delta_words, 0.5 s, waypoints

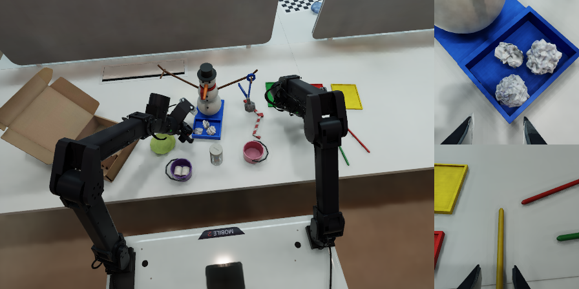R 371 776 559, 86 50 1, 1 -1 -100, 26. L -124 760 503, 46 78 43, 68 1 -74, 39. Camera 824, -2 87 49, 100 2 0

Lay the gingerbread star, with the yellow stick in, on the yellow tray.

R right 0 tipaway 0 close 1 L left 137 up 24 near 24 tipnear 3 cw 24 tipleft 12 open 5
